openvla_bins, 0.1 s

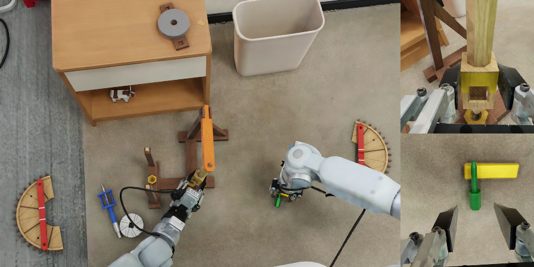R 249 205 1413, -5 45 89, 96 26 -8, 42. L -1 125 1370, 41 -68 61, 84 55 5, 34. Camera 1443, 0 -34 -94

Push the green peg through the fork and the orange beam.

128 131 132 128 128 128 110 128 128 128 128 128 128 0
